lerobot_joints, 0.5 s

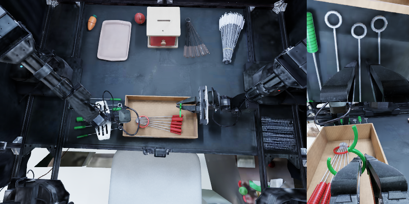R joints 37 22 57 37 -78 -5, -134 -71 97, 1 100 -9, 100 -1 -2, 3. L joints -41 10 36 1 43 -54, -211 233 14, -1 0 -100, -98 -19 1, 12. Camera -312 20 831, 25 2 -97, 4 -100 -1
{"right_j1.pos": 36.6, "right_j2.pos": 22.1, "right_j3.pos": 57.1, "right_j4.pos": 37.5, "right_j5.pos": -77.8, "right_j6.pos": -5.5, "right_grip.pos": 4, "left_j1.pos": -40.6, "left_j2.pos": 9.9, "left_j3.pos": 36.1, "left_j4.pos": 0.6, "left_j5.pos": 43.3, "left_j6.pos": -53.5, "left_grip.pos": 19}

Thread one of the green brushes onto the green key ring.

{"right_j1.pos": 36.6, "right_j2.pos": 22.1, "right_j3.pos": 57.1, "right_j4.pos": 37.5, "right_j5.pos": -77.8, "right_j6.pos": -5.5, "right_grip.pos": 0, "left_j1.pos": -40.3, "left_j2.pos": 9.9, "left_j3.pos": 36.4, "left_j4.pos": 0.2, "left_j5.pos": 43.5, "left_j6.pos": -52.7, "left_grip.pos": 0}
